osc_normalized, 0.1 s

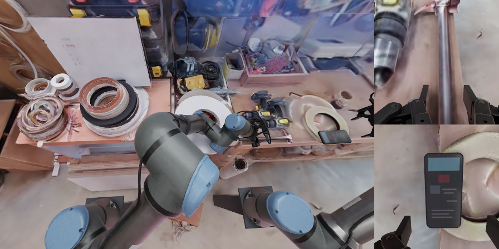R 313 -882 158, 0 0 -100, 100 0 0, 88. L 331 -440 26, -1 -69 -73, -100 2 0, 44. Camera 72 1 808, 42 -5 -91, -6 -100 3

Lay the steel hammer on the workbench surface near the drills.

[0.000, 0.000, 0.000, 0.000, 0.000, 0.000, -1.00, 0.000, 0.002, 0.025, 0.000, 0.000, 0.000, -0.01]
